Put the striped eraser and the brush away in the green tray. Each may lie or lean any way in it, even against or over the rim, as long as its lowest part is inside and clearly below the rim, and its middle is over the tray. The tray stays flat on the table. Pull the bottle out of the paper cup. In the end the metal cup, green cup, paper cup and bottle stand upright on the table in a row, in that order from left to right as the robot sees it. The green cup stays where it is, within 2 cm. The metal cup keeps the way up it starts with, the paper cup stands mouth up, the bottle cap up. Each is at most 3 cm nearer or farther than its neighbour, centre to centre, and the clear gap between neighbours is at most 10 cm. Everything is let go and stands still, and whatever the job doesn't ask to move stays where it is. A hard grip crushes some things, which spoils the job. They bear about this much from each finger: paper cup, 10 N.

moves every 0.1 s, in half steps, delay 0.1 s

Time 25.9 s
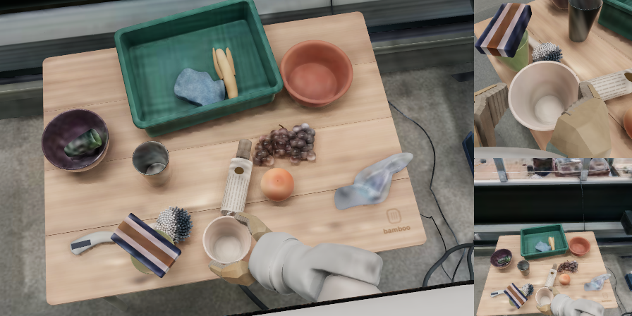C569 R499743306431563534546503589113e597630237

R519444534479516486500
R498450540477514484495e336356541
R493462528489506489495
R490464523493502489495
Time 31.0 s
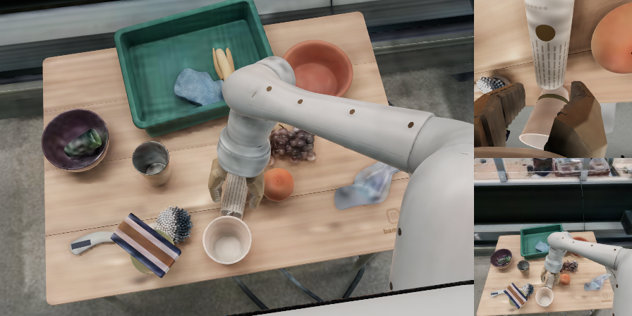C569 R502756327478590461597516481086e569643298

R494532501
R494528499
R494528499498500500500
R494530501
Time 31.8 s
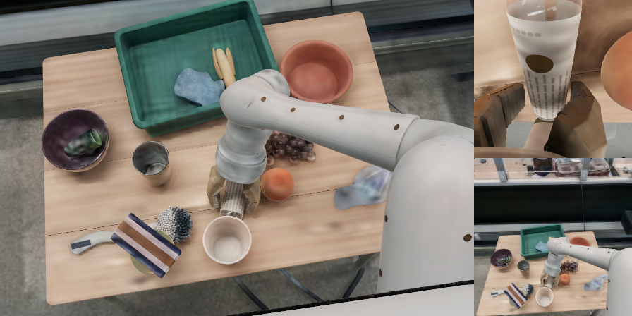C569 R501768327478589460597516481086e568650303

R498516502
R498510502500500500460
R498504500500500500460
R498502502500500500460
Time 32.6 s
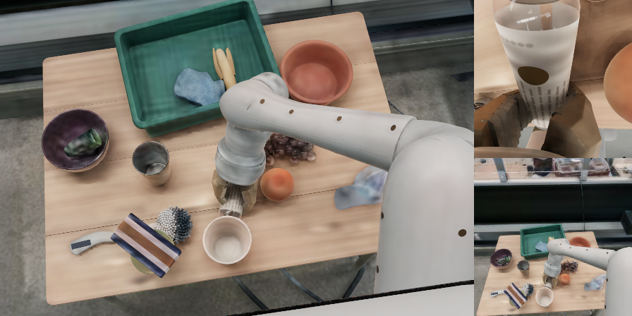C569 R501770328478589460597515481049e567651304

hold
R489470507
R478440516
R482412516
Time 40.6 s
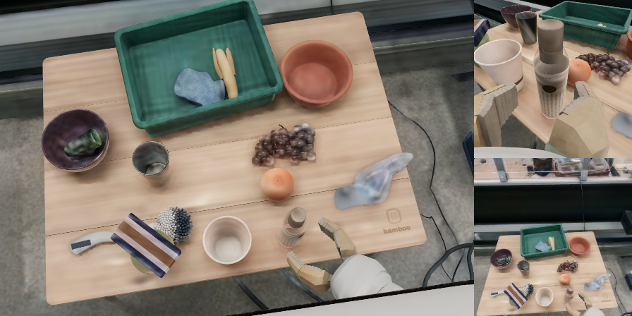C569 R537740305434542562569501572099e609679169

R548412462
R547412464
R547412464
R508418483489500489500
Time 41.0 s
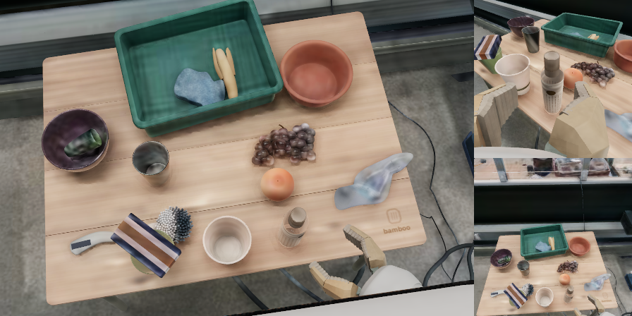C569 R544725298434542563569501572099e600672158

R468424501478496478500
R439424509472490471500
R437426508472490471500
R461456505484492480500
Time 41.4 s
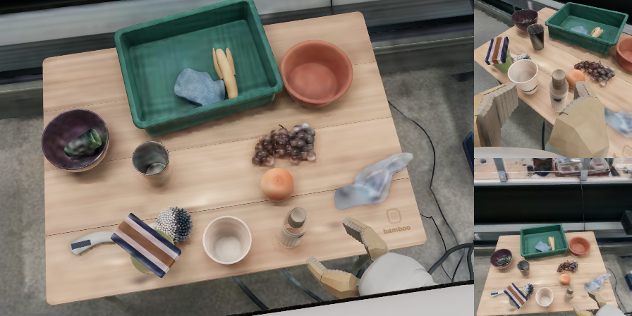C569 R539709298440559553568504573099e593650161

R488484503497496492500
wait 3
R498504500e502498504
R492508503496498500500e509498517
R483512507490496501500e521500536
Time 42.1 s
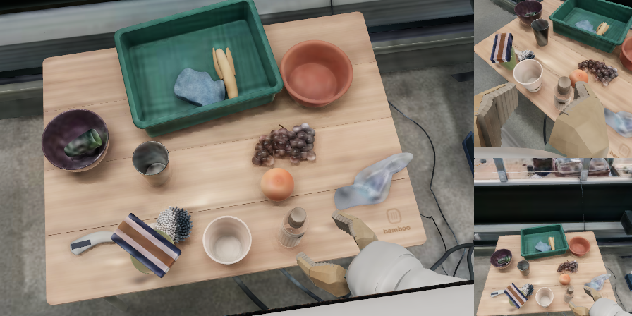C569 R535706299442565549566503575099e591639168

R473518514488492501500e533502557
R466522519486490501500e542502574
R458528520480488500500e546504592
R450532524478486500500e546504611
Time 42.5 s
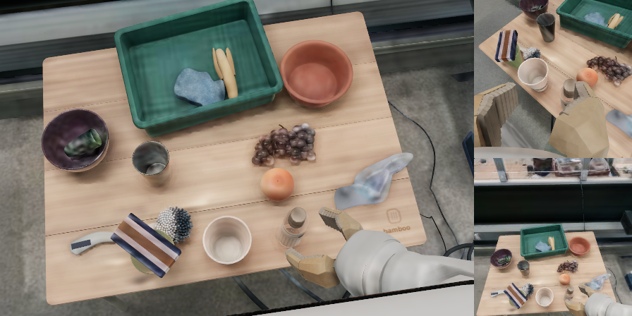C569 R530710302439570538563513577099e598640182

R439536527476486500500e545506629
R433540526474486496500e537506642
R427542526474484494500e528506655
R421542525473484492500e515506666
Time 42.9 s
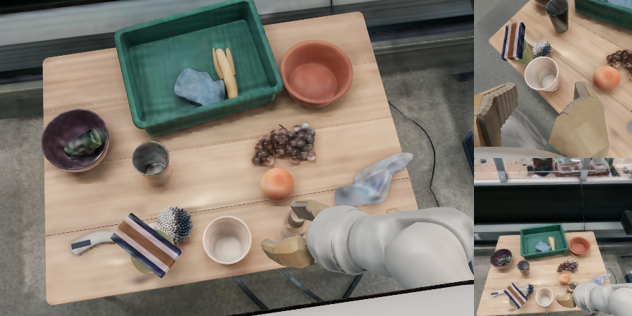C569 R520717306438575522558524578099e604641203

R417544525473484488500e502506677
R411544524475484484500e485506683
R406546522476486482500e467506684
R402544519478486480500e449506682
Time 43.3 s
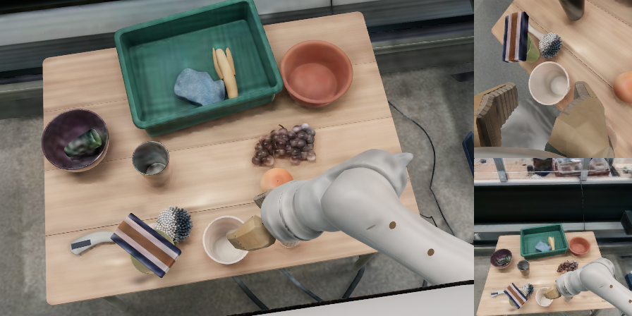C569 R505726311445583502555534577099e603642237

R400540517482486478500e432506677
R398538513486488477500e417506667
R397536509488490475500e404506654
R397532505490490475500e393504643
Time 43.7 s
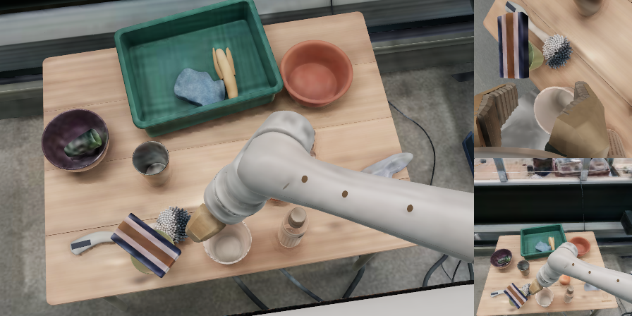C569 R485735315462591487557534575099e588643273

R400528501494490477500e386504626
R404524497498492478500e386504608
R408520494502492478500e385504594
R415516490502494482500e389502578
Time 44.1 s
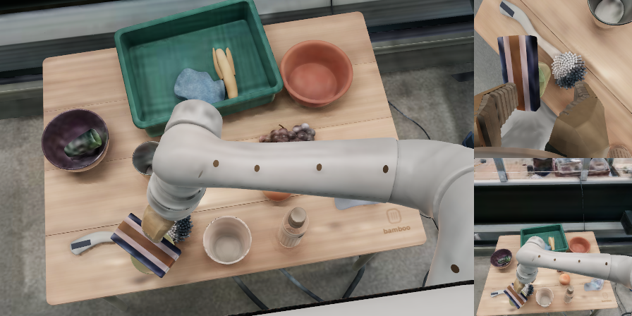C569 R467740315478596484559526576099e567644295

R423514489503496484500e398502563
R435512490503496486500e411502548
R445508489503496490500e426502538
R461506492503496492500e446502525
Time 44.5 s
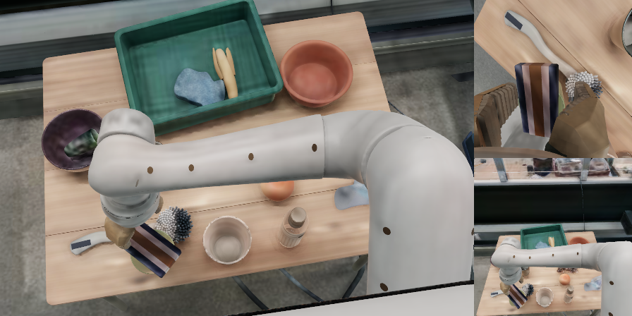C569 R455742313486598485560520578099e551644305

R478504496503498494500e467500515
R490502499e485500507
hold
hold
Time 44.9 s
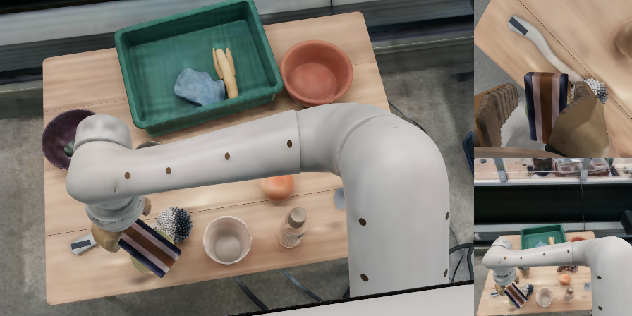C569 R451743313489599486560517578099e545644308

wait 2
R498512498
R497524494
R495530491
R493530491
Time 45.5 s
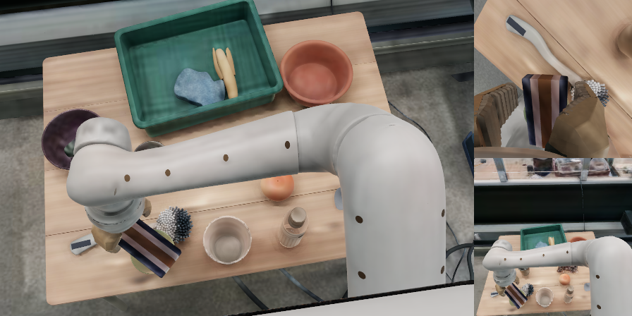C569 R451747312490599487560517578099e544646309

R493530491
R495528490
R499520494
R498516496
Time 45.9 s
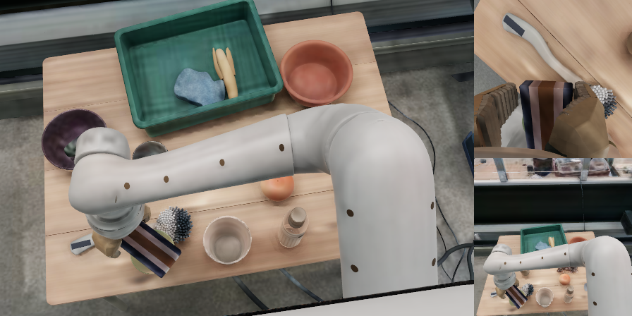C569 R450751311490599487560517578099e543648310

R498508498500498502494
R498504498500498502494
R500500498500500500488
R502500500500500500488
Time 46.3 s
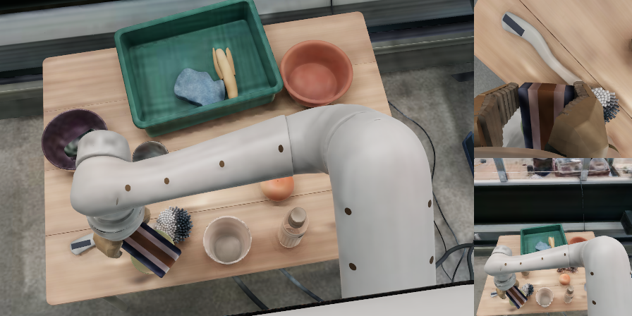C569 R449753311489599487559517579091e542649311

R500500500500500500488
R500500498500500500488
R500500498500500500488
R500500500500500500488
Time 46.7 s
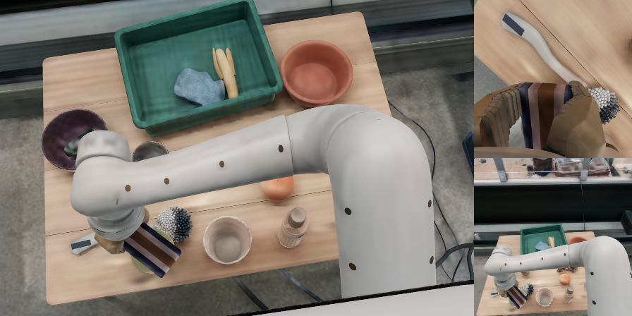C569 R449753311490599487559517579073e542649311

R500500500500500500488
R500500500500500500488
R500500500500500500488
R500500500500500500488
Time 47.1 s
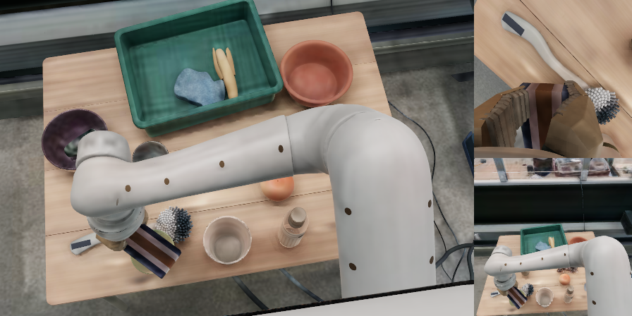C569 R449753311490599487559517579057e542649311

R500500500500500500488
R500500500500500500488
R500500500500500500488
R500500500500500500494
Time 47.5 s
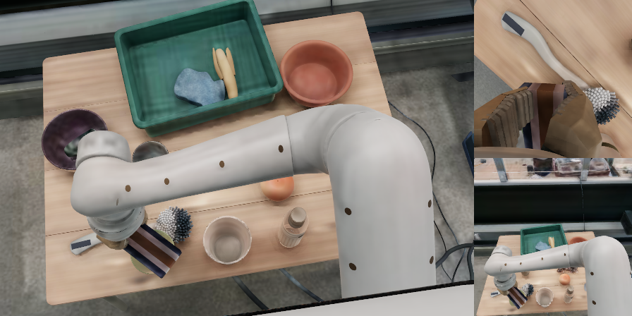C569 R449753311490599487559517579053e542649311

R500500500500500500494
R500470500500500500494
R500440500500500500504
R500412504
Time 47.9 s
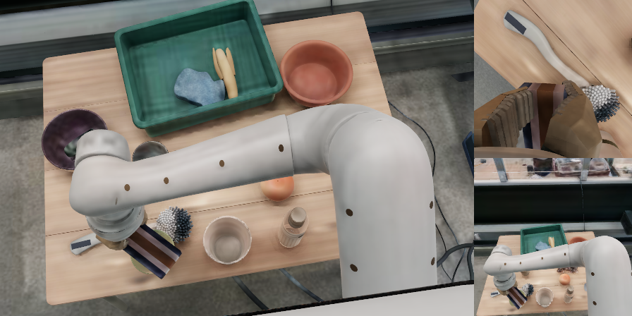C569 R450748310490598486559517579053e543646309

R500402504
R502414540502496500500
R505430575504492500500e498458480
R508442589504492500500e491460485
